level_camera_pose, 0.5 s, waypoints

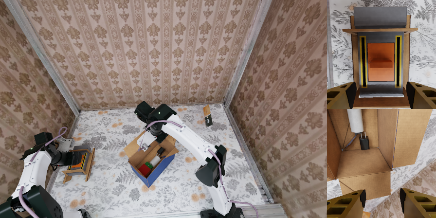R -42 644 421, -7 94 34, -73 -28 63, 42. L -481 755 340, -3 94 33, 100 0 8, 61. Camera 896, -1 74 67, 100 1 0
R489661355493594534427472563042 L380689335497594533600500508061

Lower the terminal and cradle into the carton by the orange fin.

R504661347478594527456466583042 L379695339497594534600500508062
